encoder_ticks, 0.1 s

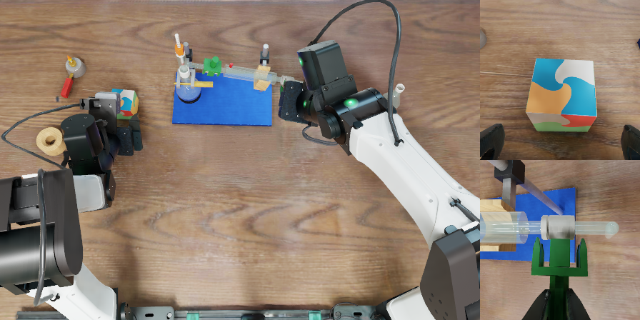R joints 23 98 73 -31 -2 31, 403 -74 167, 51 25 -83, -4 -95 -31, 11. L joints 8 106 33 40 10 7, 419 287 56, 84 -4 -54, -5 -100 0, 78. Camera 31 33 906, 32 -1 -95, -1 -100 1
2314,3159,2882,1691,2020,2398,11,2139,3251,2418,2501,2161,2122,78

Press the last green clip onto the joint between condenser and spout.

2314,3161,2883,1687,2019,2396,0,2139,3251,2418,2501,2161,2122,78
